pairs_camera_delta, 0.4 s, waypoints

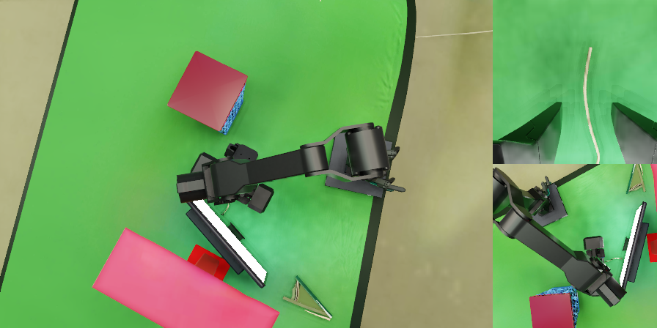R -31 49 975, 2 8 100, 88 47 -5, 34. Camera 1005, 0 -9 -100

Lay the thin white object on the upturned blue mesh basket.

position x=+0 y=+2 z=+19 rotation rx=+0.1 ry=+0.1 rz=-0.1 grip=-1
